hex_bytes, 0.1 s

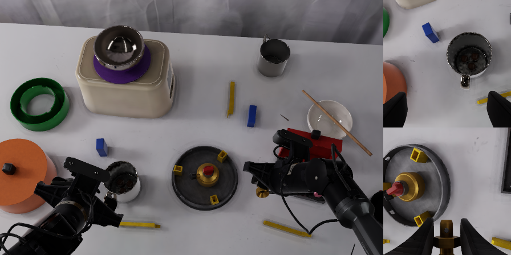R 158 857 283, -36 90 25, 89 41 -20, 25. L -206 780 233, -3 83 55, 91 25 -33, 75. Camera 981, 0 90 44, 100 0 0

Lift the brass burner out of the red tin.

7A476F8088447A386AD0B82186C7DB7E78548804D7
